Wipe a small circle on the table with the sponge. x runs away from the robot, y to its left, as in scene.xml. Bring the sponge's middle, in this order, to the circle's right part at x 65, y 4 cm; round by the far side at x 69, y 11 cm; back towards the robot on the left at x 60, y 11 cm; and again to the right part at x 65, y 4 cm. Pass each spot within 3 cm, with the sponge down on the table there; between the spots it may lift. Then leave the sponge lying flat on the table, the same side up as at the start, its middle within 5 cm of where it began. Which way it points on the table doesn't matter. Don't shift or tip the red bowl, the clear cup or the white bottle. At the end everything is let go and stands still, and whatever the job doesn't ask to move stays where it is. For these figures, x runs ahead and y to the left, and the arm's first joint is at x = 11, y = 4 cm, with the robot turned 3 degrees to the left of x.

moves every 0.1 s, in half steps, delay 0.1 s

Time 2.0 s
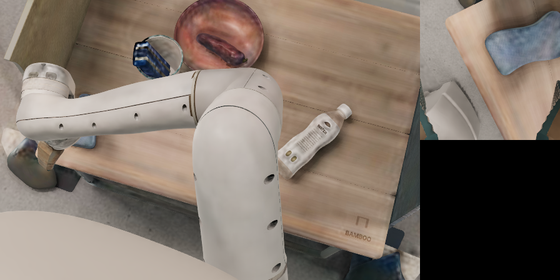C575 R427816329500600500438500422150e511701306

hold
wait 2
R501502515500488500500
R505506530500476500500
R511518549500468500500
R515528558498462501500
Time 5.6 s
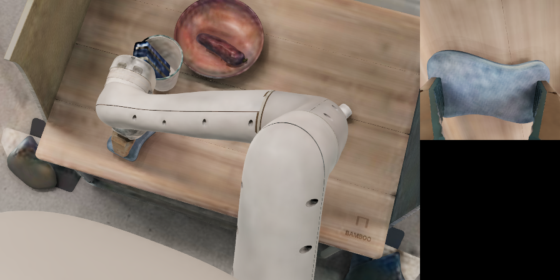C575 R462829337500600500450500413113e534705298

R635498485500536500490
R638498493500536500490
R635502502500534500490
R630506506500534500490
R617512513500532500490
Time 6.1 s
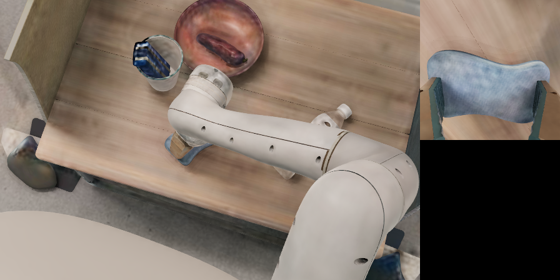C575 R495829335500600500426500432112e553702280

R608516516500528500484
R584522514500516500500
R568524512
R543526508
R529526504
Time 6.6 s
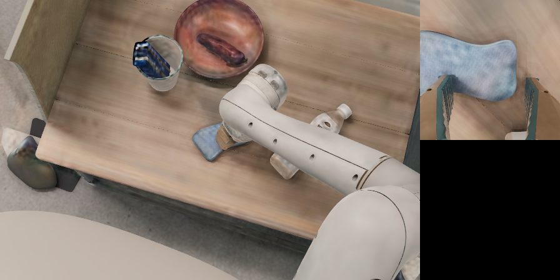C575 R517833339500600501417500444095e561704273

R513522502
R510518498
R510516498
R509516497
R508516497
R508516497
R509516497
R509516497
R508516497
R508516497
R509516497
R509516497
R508516497
R508516497
R509516497
R506498498
R502480499
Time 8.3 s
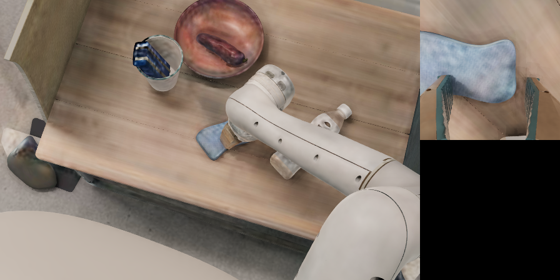C575 R519835340499600501417499445097e562705273

R499458498499476498500
R493442498500450500500
R487442500500424500500
R484448502500404500500
R481464500500396500500
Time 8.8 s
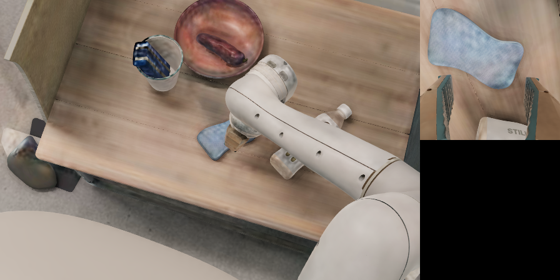C575 R519824339500600500450500413095e561700270

R479478501501392502500
R482490502501400502500
R486496503500408500500
R490500502500450500500
R492500503500490500500
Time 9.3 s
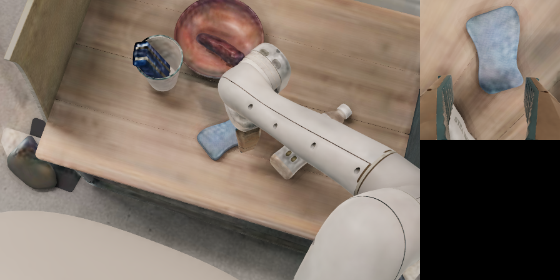C575 R517820339500600500536500407095e559699271

R494500502
R494500502
R496500501
R496500501
R496500501
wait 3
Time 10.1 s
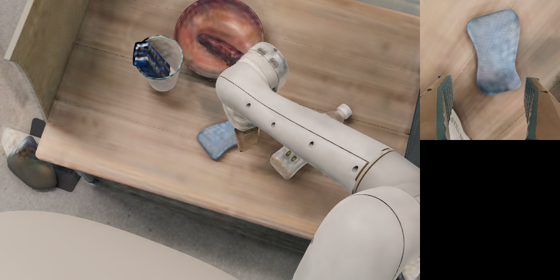C575 R516820339500600500539500408095e559700272

hold
R487514500500496500500
R477530500500492500500
R471550498500492500500
R475560496498494501500
R487556494
R499546496
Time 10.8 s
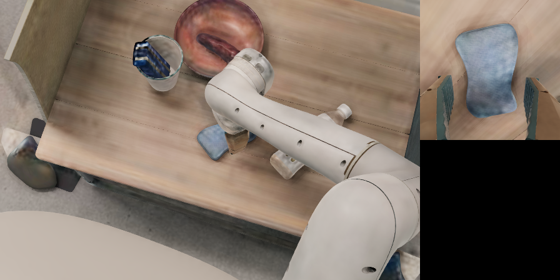C575 R510830340500600500543500410095e557704278

R503530497
R504520499
R504510499500500500460
R502504499500500500460
R502502499500500500460
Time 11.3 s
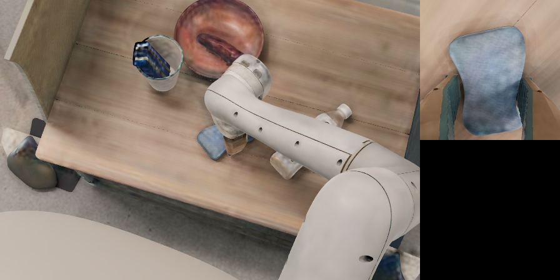C575 R510836339500600499543500410072e557708280

R502502499500500500479
R502502499500500500487
R504500499500500500487
R504500499500500500487
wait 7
R509502497500498500490
R521504493500496500490
R539502490500494500490
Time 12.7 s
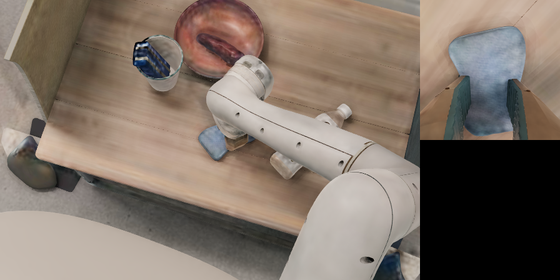C575 R512836339499600500545500411055e558708279

R553502487500492500490
R548502508499492498490
R536502529499494498490
R506502553500492500490
R486502567500490500490
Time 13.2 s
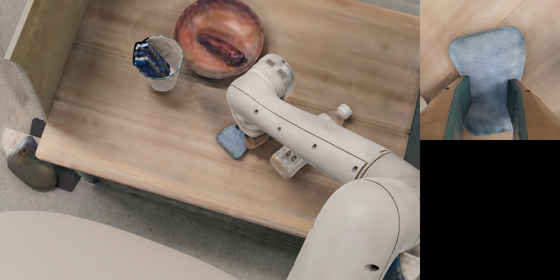C575 R522836342500600500552500414055e560709278

R455502565500488500490
R436504553500488500490
R421504528501492502490
R416504509501494502490
R419504480500498500490
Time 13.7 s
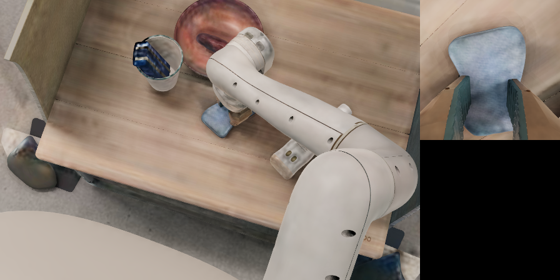C575 R510836354500600500558500418055e553712288

R420504461498502501490
R447502441498502501490
R466502429500504500490
R503502425500504500490
R526502425498504501490
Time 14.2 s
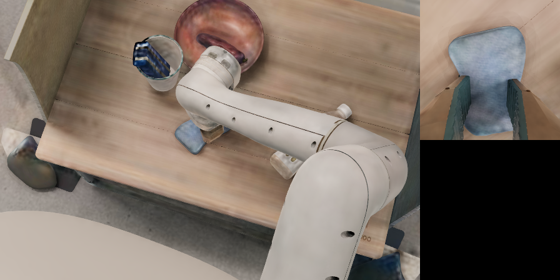C575 R497836342500600500555500416054e551709287

R554502442498506501490
R567502457500506500490
R577502485
R582502504499504498490
R572502534499506498490
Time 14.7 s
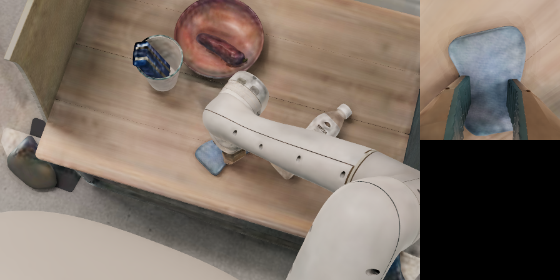C575 R511836332499600500552501415054e559706277

R559502551499506498490
R529504557
R504504558500504500490
R474504546
R455502533
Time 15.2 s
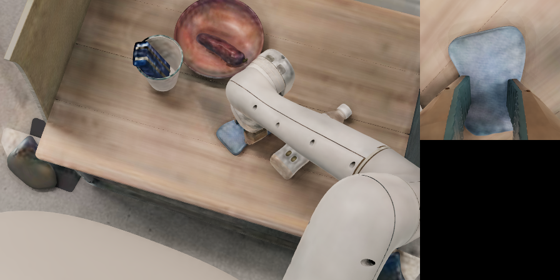C575 R520836344500600500549500413054e559709279

R432502512498500501490
R418502498
R412504481500500500490
R413502472
R414502469
